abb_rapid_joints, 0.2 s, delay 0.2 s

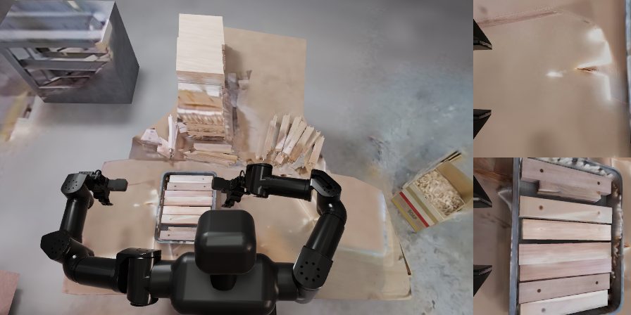R joints -76 -31 100 -105 -55 45 21, 392 27 148, -1 47 -88, 100 2 0, 62. L joints -19 68 -28 -69 -17 -11 -77, 393 560 132, -1 -5 -100, -100 1 1, 64. Camera -89 -27 1428, 48 0 -88, 2 -100 1
T_ROB_R: MoveAbsJ [-75.7,-30.9,100.5,-104.6,-54.8,44.7,20.9], vmax, fine, tool0;
T_ROB_R: g_MoveTo 61.9;
T_ROB_L: MoveAbsJ [-18.9,68.5,-27.9,-68.5,-16.9,-11.3,-76.8], vmax, fine, tool0;
T_ROB_L: g_MoveTo 64.0;

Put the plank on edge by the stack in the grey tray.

T_ROB_R: MoveAbsJ [-77.0,-34.6,101.4,-107.2,-54.1,44.3,22.2], vmax, fine, tool0;
T_ROB_R: g_MoveTo 66.4;
T_ROB_L: g_MoveTo 64.9;
